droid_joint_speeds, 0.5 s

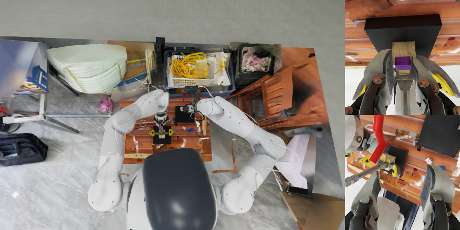R joints -14 -44 11 -105 15 42 58, 445 -63 279, 25 45 -86, 26 -88 -39, 55. L joints 9 -88 38 -50 -52 31 -66, 402 83 88, -34 -1 -94, 3 -100 0, 21. Camera 73 3 1325, 30 1 -95, 4 -100 0

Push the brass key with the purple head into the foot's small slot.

[0.00, 0.00, 0.00, 0.00, 0.00, 0.00, 0.00, 0.56, -0.01, 0.03, -0.01, -0.07, 0.00, 0.03, 0.04, 0.97]
